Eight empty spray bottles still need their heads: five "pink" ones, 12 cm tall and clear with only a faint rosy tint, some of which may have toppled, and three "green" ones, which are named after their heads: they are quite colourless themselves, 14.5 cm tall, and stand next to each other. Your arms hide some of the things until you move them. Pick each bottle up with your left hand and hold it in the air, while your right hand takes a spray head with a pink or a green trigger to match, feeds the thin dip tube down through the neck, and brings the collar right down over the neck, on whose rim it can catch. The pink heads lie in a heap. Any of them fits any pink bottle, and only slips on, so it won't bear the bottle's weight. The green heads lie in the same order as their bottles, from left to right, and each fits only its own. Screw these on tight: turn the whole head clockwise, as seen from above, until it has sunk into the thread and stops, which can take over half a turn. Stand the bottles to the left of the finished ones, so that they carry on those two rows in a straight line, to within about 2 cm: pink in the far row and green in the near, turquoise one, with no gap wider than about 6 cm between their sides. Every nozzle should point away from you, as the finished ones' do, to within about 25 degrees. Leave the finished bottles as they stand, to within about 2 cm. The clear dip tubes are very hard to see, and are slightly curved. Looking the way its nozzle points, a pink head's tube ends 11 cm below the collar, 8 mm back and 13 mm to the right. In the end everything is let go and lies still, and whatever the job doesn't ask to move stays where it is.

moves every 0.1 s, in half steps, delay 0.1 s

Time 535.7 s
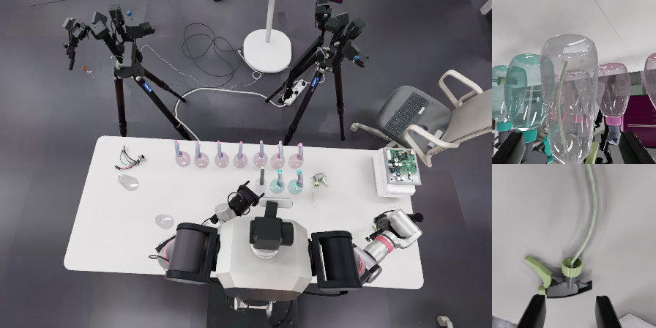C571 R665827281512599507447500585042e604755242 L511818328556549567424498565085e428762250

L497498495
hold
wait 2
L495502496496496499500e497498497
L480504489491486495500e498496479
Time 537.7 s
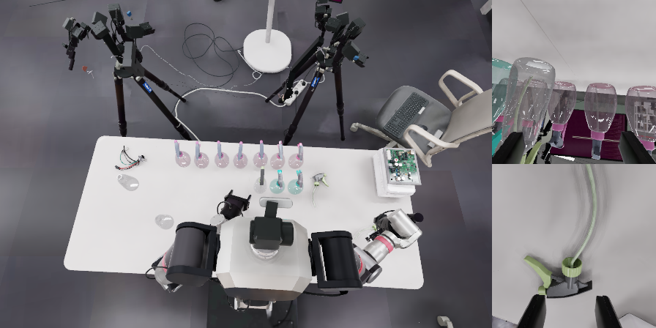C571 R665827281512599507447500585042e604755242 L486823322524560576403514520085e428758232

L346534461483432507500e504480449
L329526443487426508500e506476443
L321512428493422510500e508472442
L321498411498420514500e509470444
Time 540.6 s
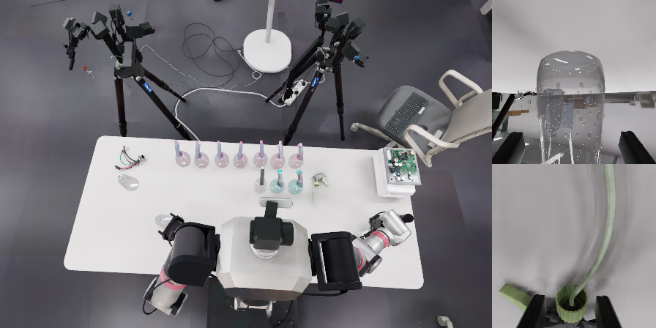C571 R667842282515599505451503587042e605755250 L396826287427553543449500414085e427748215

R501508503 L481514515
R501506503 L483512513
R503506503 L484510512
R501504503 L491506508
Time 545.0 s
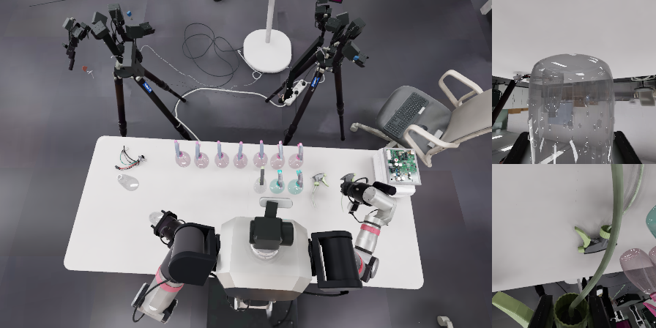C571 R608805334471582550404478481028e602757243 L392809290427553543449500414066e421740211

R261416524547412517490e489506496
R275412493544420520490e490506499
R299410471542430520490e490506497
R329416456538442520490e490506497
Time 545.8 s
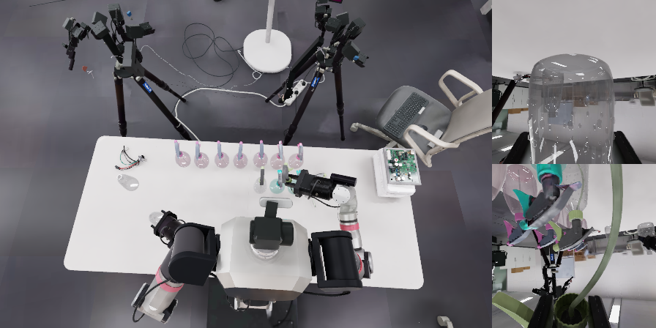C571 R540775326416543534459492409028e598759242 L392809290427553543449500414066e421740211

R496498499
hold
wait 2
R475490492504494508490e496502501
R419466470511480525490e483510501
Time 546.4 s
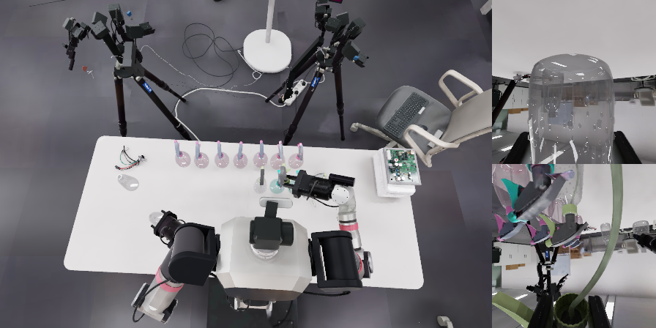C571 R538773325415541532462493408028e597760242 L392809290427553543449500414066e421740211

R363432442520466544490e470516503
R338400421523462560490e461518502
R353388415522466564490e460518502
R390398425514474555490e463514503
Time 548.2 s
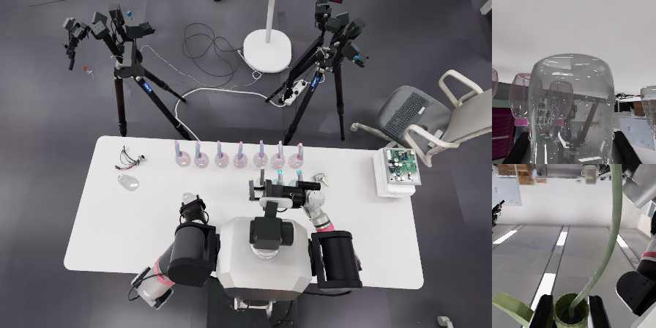C571 R501747305401485505495501400028e588764243 L443816318485563577403507475066e414746227

L768478514511622497490e470518600
L734474470516616501490e473508596
L689474441516604501490e476500587
L636480428518588504490e483496574
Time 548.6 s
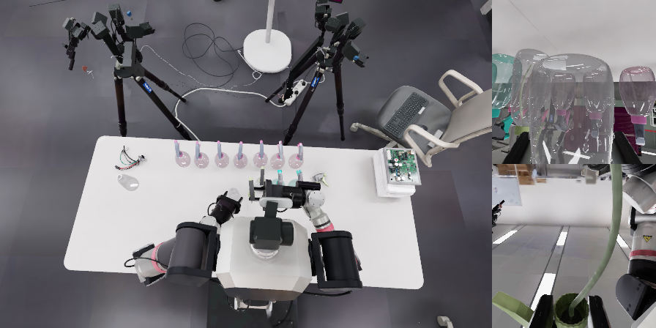C571 R501747305401485505495501400028e588764243 L493811314550555567418505557066e409748244

L590484434514564502490e487494555
L548492456508538502490e493496534
L518496483503514499490e497498516
L505498497
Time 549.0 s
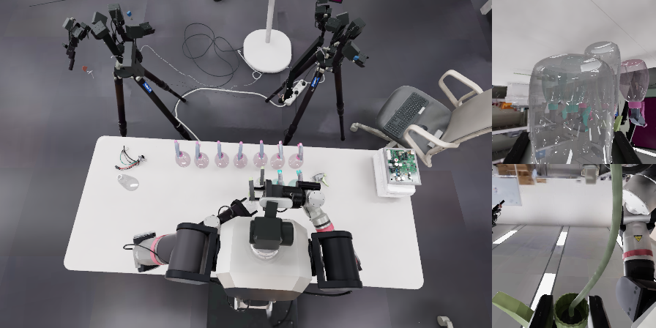C571 R501747305401485505495501400028e588764243 L505809304568552552438501579066e407748253

hold
hold
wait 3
R500506500
R500514500
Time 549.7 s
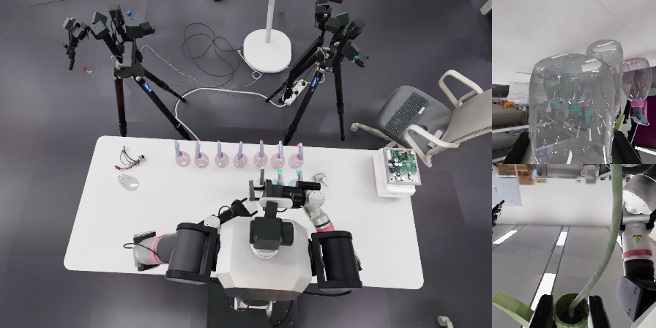C571 R501747305401485505495501400028e588764243 L505809304568552552439501579066e406748254

R503518499
R501520498
R501520498
R500520500498500499490
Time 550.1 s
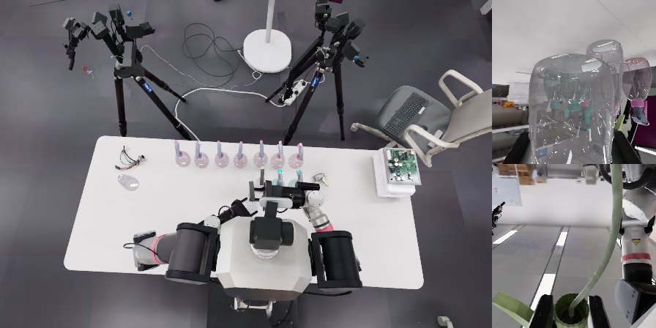C571 R501751305401485505494501400028e587764242 L505809304568552552439501579066e406748254

R499520502
R499520502
R498522506
R499524510
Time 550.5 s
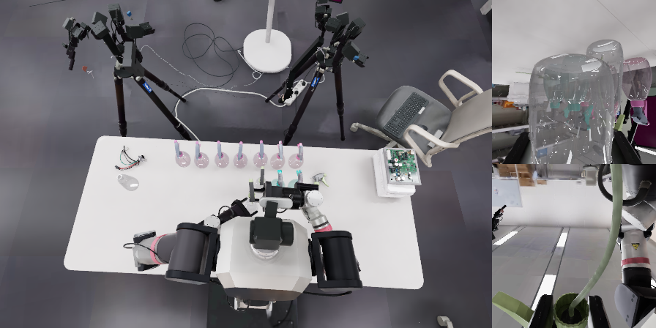C571 R501756305401485506494501400028e586764242 L505809304568552552439501579066e406748254

R499524510
R499524510
R499526510
R499526508e504500514
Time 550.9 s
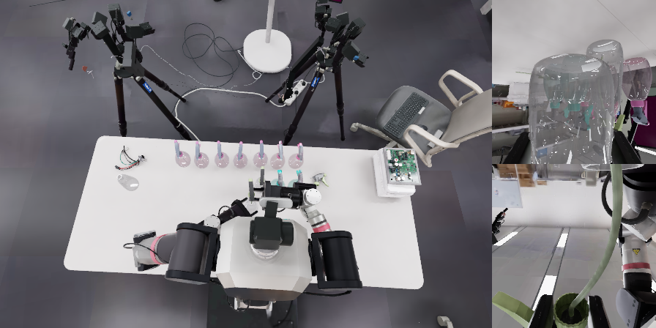C571 R501761307401485505494501400028e585765244 L505809304568552552439501579066e406748254

R500526506e506498514
R500528506
R499516504
R498514499
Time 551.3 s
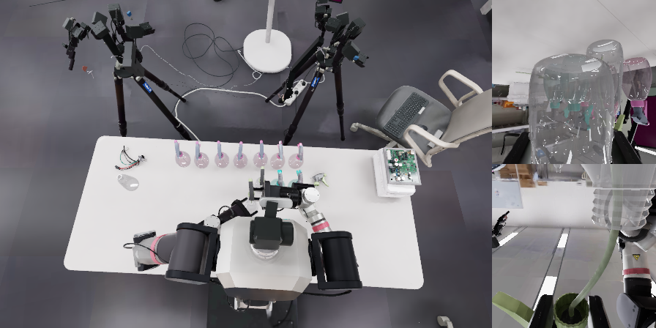C571 R501766309401486506494500400028e585765246 L505809304568552552439501579066e406748254

R498516499
R500518500
R500514500
R500514500
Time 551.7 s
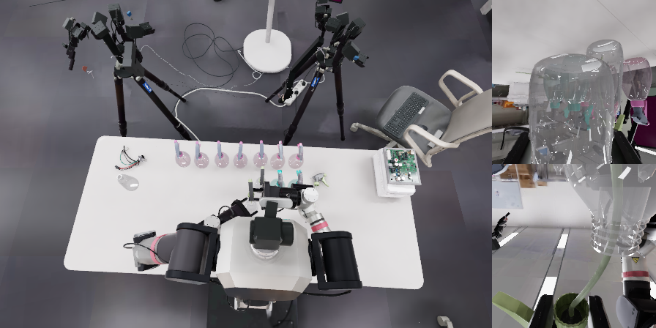C571 R501769309401485506494500400028e584765246 L505809304568552552439501579066e406748254

R499514497e508498507
R499512497e510498507
R501514498
R500512500
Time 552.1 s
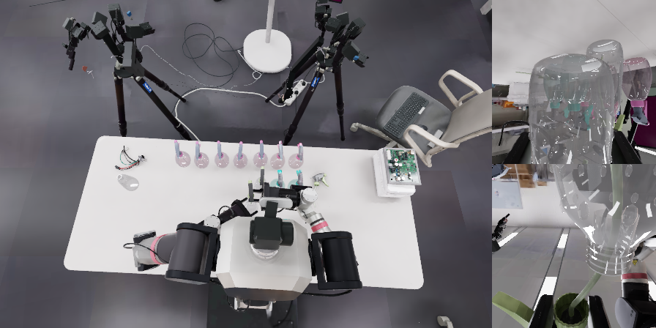C571 R501771308401485506494500400028e585765247 L505809304568552552439501579066e406748254

R501510498
R501508498
R501508498
R499506497
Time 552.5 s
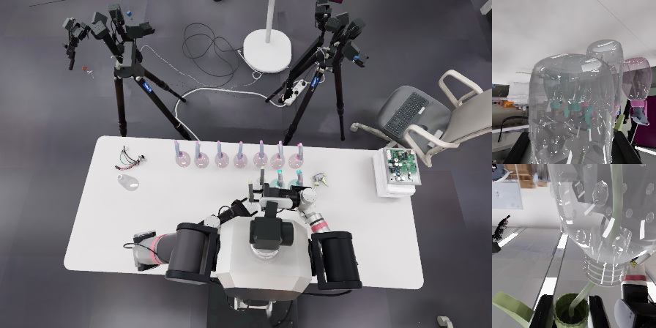C571 R501773308401485506494500400028e584765247 L505809304568552552439501579066e406748254

R499504497
R501504498
R501506498
R501506498e509498505
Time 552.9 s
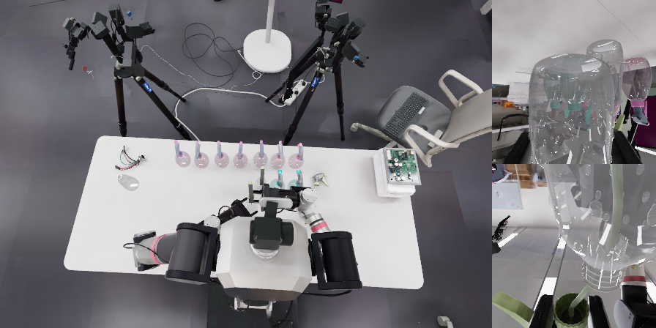C571 R501774308401485505494501400028e584765247 L505809304568552552439501579066e406748254

R499506497e509498505
R501508498
R501506498
R501506498
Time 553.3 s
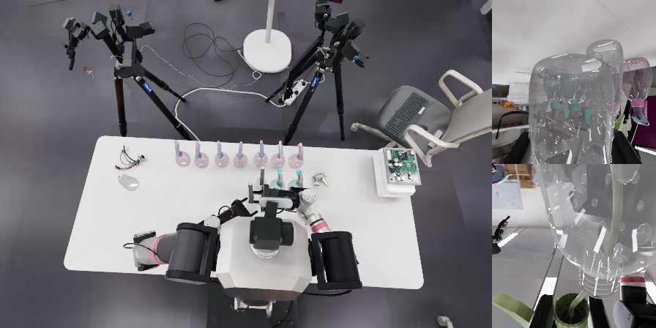C571 R501775307401485506494500400028e585765247 L505809304568552552439501579066e406748254

R501506498
R501506498
R499506497
hold
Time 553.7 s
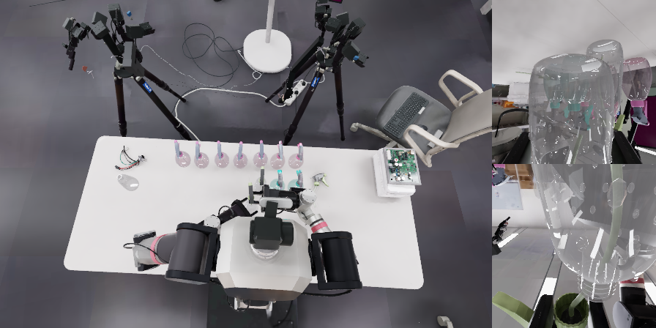C571 R501777307401485506494501400028e585765247 L505809304568552552439501579066e406748254

hold
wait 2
R502506494
R504510489
R501508490
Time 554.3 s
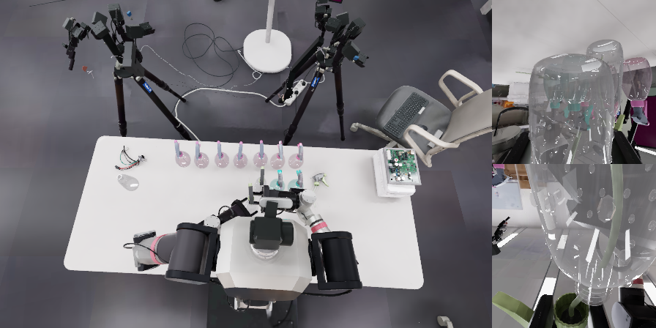C571 R501778306401485505494501400028e585765247 L505809304568552552439501579066e406748254

R501508492
R501510492
R502510492
R501510492
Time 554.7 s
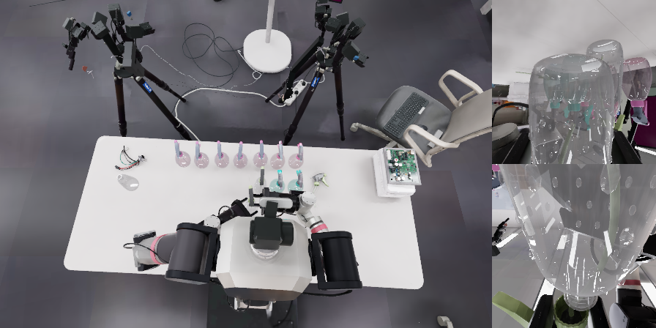C571 R501779304401485505494501400028e585765245 L505809304568552552439501579066e406748254

R500510494
R500510494
R501506496e509498505
R501506498e508498507
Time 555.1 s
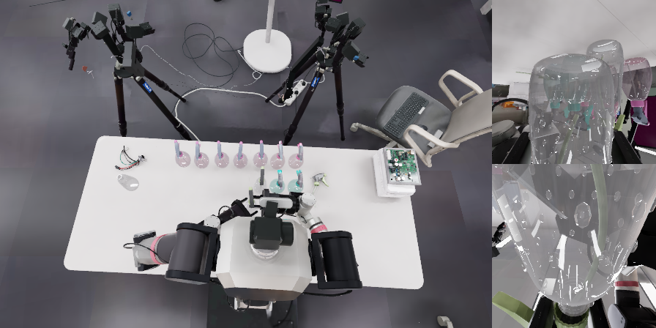C571 R501781303401485506494500400028e584765245 L505809304568552552439501579066e406748254

R502510501
R500508500
R500506500
R500506500
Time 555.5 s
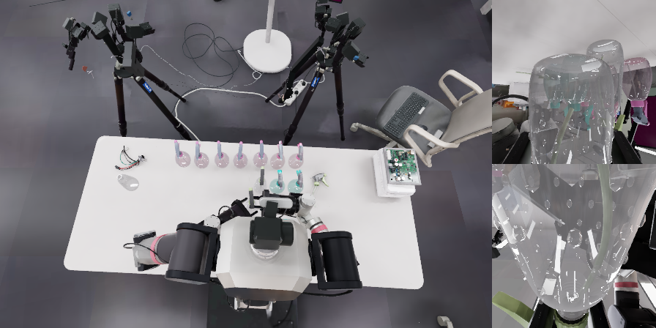C571 R501783303401485506494500400028e585765246 L505809304568552552439501579066e407748254

R500506500
R500504500
R500506500
R500506500
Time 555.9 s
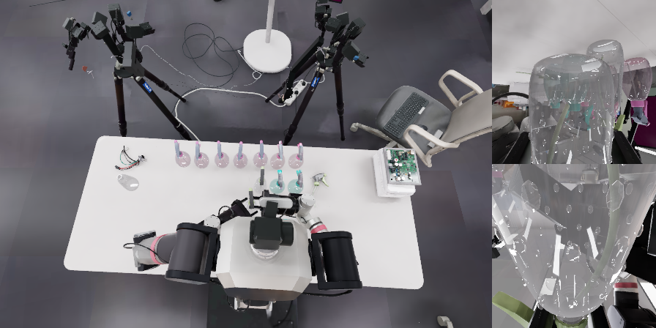C571 R501784303401485505494500400028e584765246 L505809304568552552439501579066e407748254

R502506501
R502506501
R502506501
R500506500
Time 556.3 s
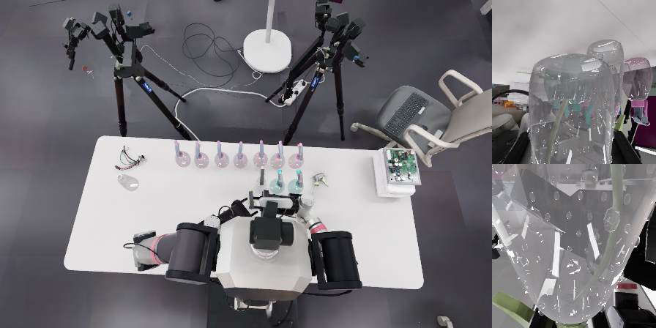C571 R501785303401485505494500400028e584765246 L505809304568552552439501579066e407748254

R500506500
Re508498509
Re510498507
hold
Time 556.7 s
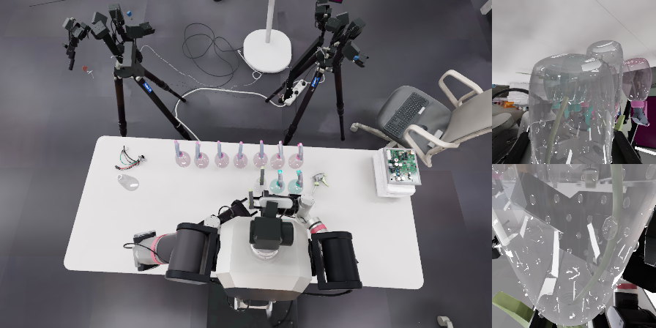C571 R501785303401485505494500400028e585765247 L505809304568552552439500579066e407748254

hold
hold
R502502501501498498514
R502502501501498498511
R502502501500500500510
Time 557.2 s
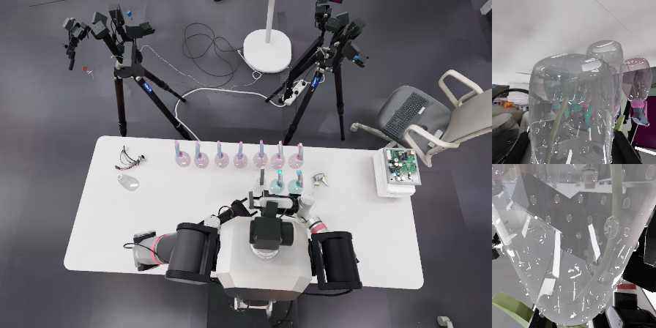C571 R501786303401486505495501400038e585765248 L505809304568552552439500579066e407748254

hold
hold
hold
R508498501
R519500500
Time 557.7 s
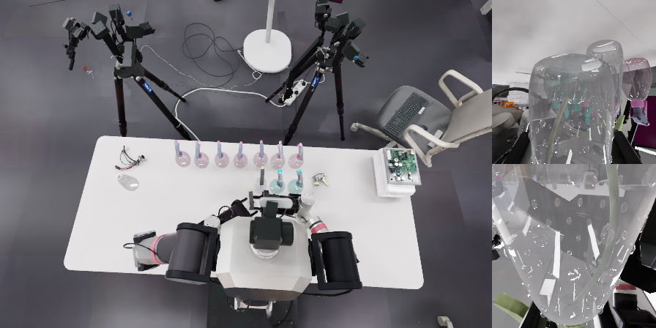C571 R502786303401485505495501400038e586765248 L505809304568552552439500579066e407748254

R517504499
R517504499
R519500500
R518500502
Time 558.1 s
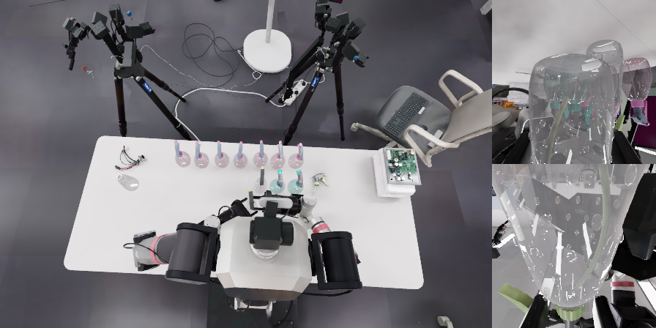C571 R505786303401485505495501400038e587764247 L505809304568552552439500579066e407748254

R515498500
R515496500
R515494500
R511496499
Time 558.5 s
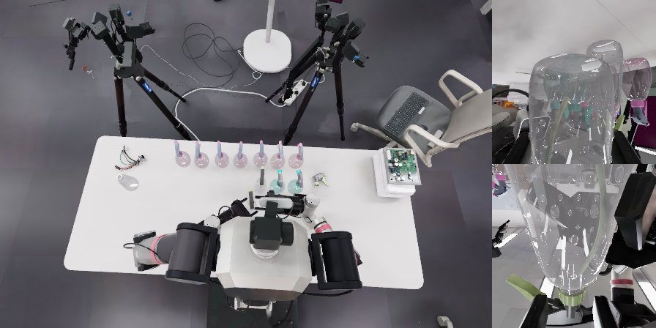C571 R508785303401485505495501400038e589764247 L505809304568552552439500579066e407748254

R515492499
R519486500
R523484501
R523484499
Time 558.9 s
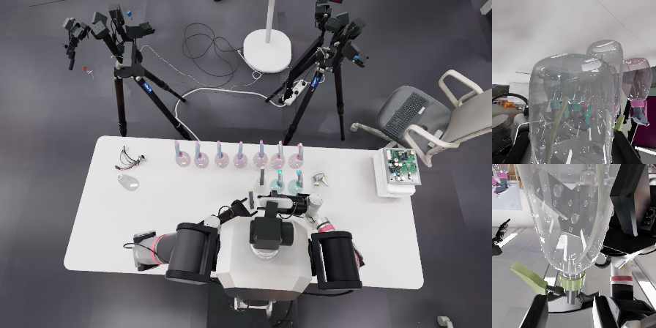C571 R511783303401485505495501400038e591763246 L505809304568552552439500579066e407748254

R515492499
R504498499
hold
hold
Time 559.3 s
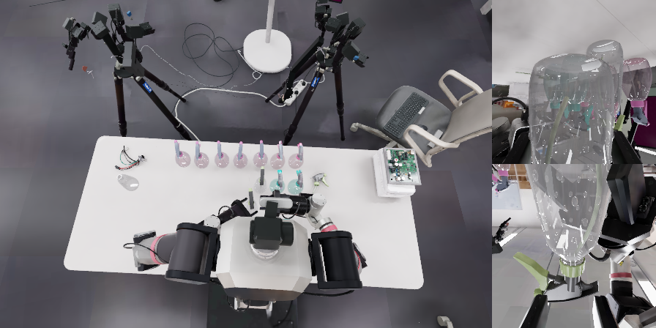C571 R513782302401485505495501400038e594762247 L505809304568552552439500579066e407748254

R501488509503496499500e506498513
R502454528508484494500e520490548
R500414546517470487500e536478591
R501390551525464481500e543462617
R501386544526466477500e540450618
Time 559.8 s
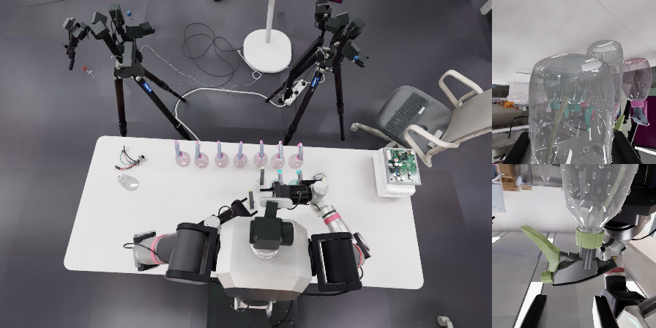C571 R513767310401494486513509401038e598758259 L505809304568552552439500579066e407748254

R499404529522472478500e530448598
R500438515516482484500e518462562
R501476504507494492500e507484525
hold
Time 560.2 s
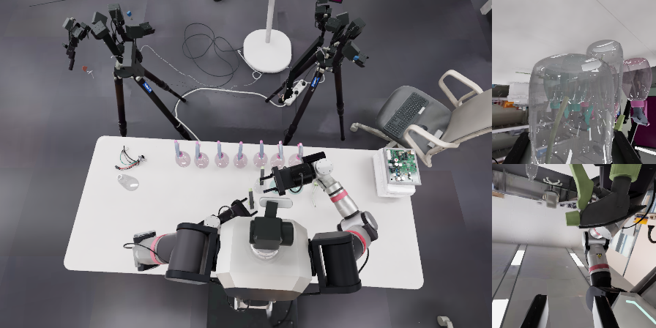C571 R513753314404507473528517406038e603751274 L505809304568552552439500579066e407748254

hold
hold
hold
R494500498503496499500e496500505
R481498488506488496500e489496520
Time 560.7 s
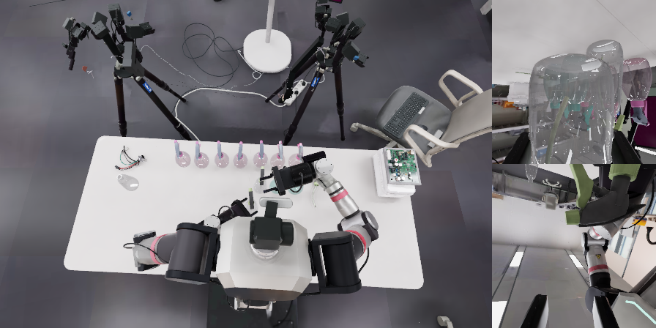C571 R513753314404508472529518406038e602750276 L505809304568552552439500579066e407748254

R461496471513478492500e481492538
R449496454521466486500e474486555
R443500442529458480500e465476571
R443506436536452474500e458466579
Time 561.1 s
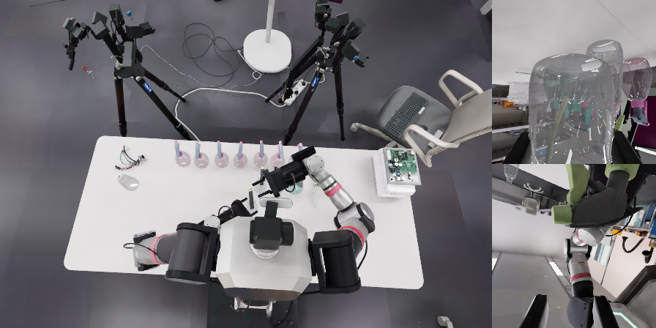C571 R504753306414523455550526418038e597747286 L505809304568552552439500579066e407748254

R452514434541450469500e450456585
R464524440549448465500e443446585
R480534452554448463500e440434582
R492536466559450460500e438424577
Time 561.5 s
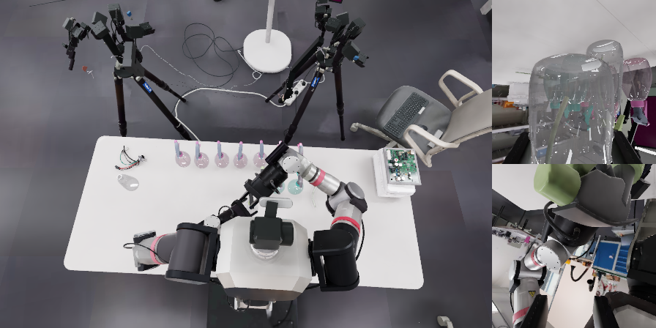C571 R496758294444560443582531452038e587736302 L505809304568552552439500579066e407748254

R505538485561456459500e437418566
R515536505563460461500e439416554
R522530522562464465500e442416542
R524520535558470468500e446420531
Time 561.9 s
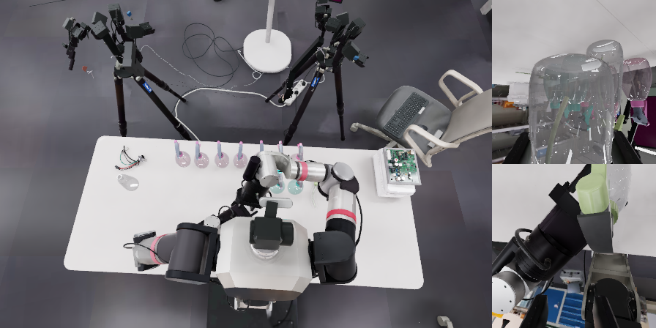C571 R499765294479592466598518490038e575720313 L505809304568552552439500579066e407748254

R523512541551476472500e451428522
R519504538543480476500e460440514
R516500530533486483500e468456509
R508498520520492492500e482474503
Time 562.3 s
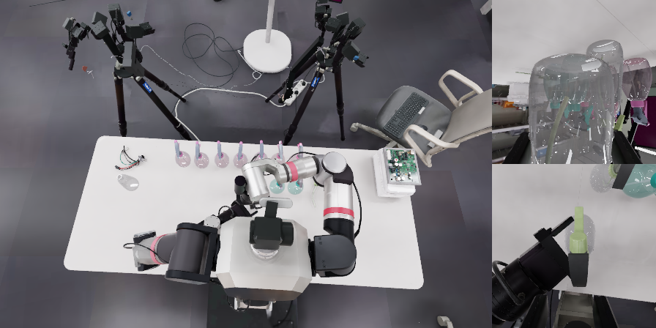C571 R503767302498600496600502508038e567708317 L505809304568552552439500579066e407748254

R504500508508496496500e493490502
hold
hold
hold
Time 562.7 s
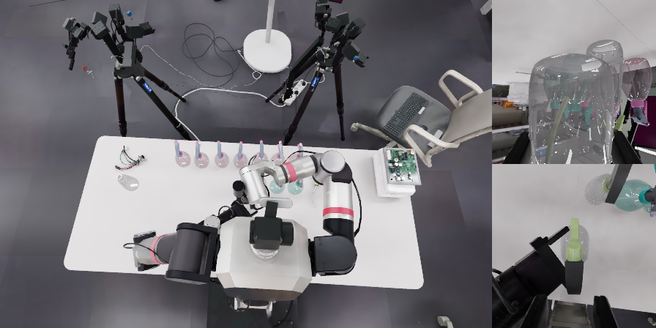C571 R503767303500600499600500509038e566706318 L505809304568552552439500579066e407748254

hold
R502510501
R503518499
R503518499
R501516498e499490502
R501516498e499486502
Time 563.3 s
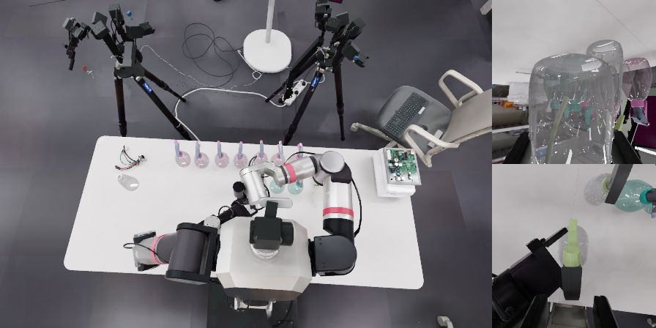C571 R503770303500600499600500510038e566707317 L505809304568552552439500579066e407748254

R504514501
R502514501
R500512500
R500512500
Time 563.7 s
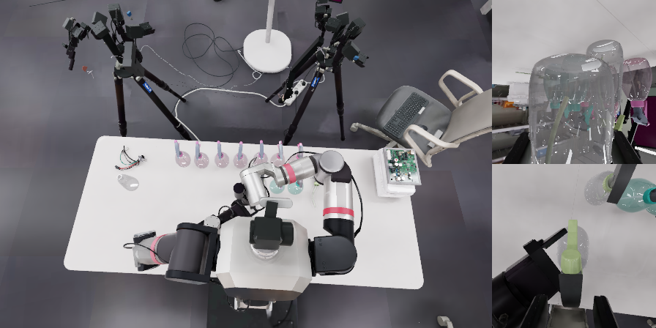C571 R504773303500600499600500510038e566706318 L505809304568552552439500579066e407748254

R500512500
R500510500
R500508500
R498508499
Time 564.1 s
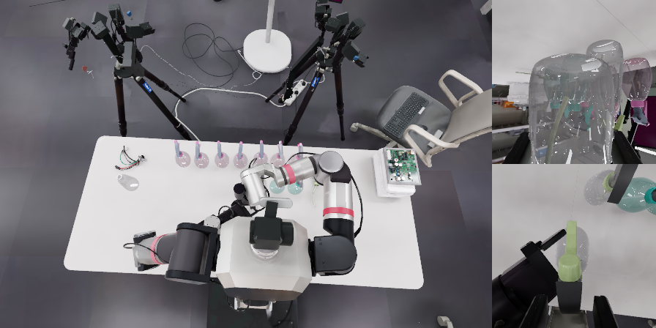C571 R504775303500600499600500509038e566707317 L505809304568552552439500579066e407748254

R498508499
R500506500500500500493
R500506500500500500493
R500508500
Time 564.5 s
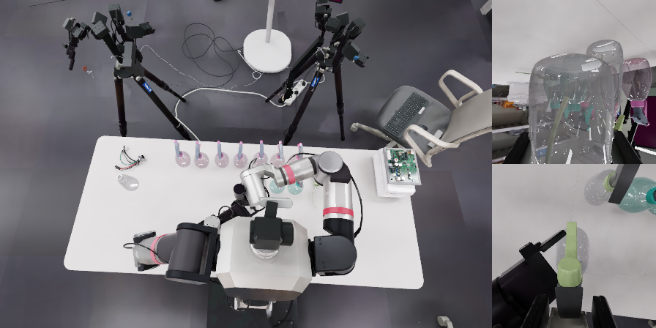C571 R504776303500600499600500509033e566708317 L505809304568552552439500579066e407748254

R498508499
R498506499
R499506497
R501508498
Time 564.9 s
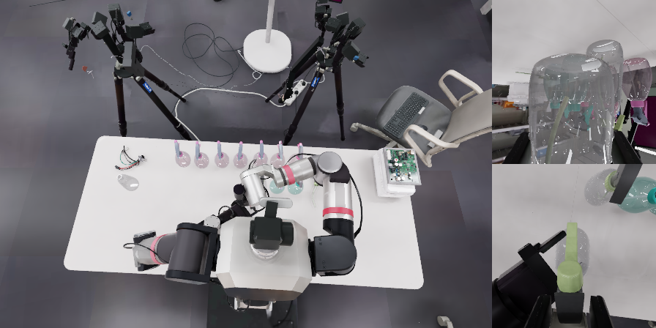C571 R504777303500600499600500509032e566708317 L505809304568552552439500579066e407748254

R500508500
R500506500
R498506499
R498504499500500500492
